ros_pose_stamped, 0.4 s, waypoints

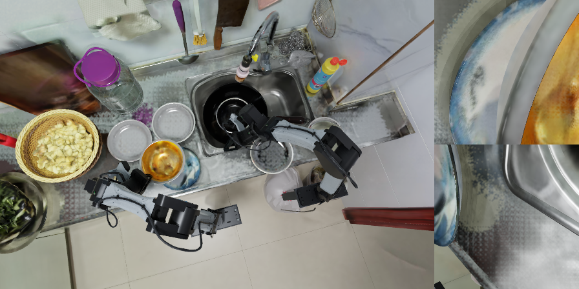R 265 107 77, -15 78 -60, 9 -60 -80, 15. L 220 431 121, 31 -41 -86, 52 -68 52, 5. Camera 56 207 1085, 23 -6 -97, -25 -97 0
right_pose: {position: {x: 0.2648, y: 0.1067, z: 0.0770}, orientation: {x: -0.892, y: -0.074, z: 0.045, w: 0.444}}
right_gripper: {position: 0.0148}
left_pose: {position: {x: 0.2197, y: 0.4311, z: 0.1214}, orientation: {x: 0.912, y: 0.310, z: 0.084, w: 0.256}}
left_gripper: {position: 0.0049}

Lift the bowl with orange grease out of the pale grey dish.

right_pose: {position: {x: 0.2694, y: 0.1844, z: 0.0686}, orientation: {x: -0.872, y: -0.070, z: 0.051, w: 0.482}}
left_pose: {position: {x: 0.1799, y: 0.5187, z: 0.1119}, orientation: {x: 0.874, y: 0.404, z: 0.108, w: 0.249}}
left_gripper: {position: 0.0000}
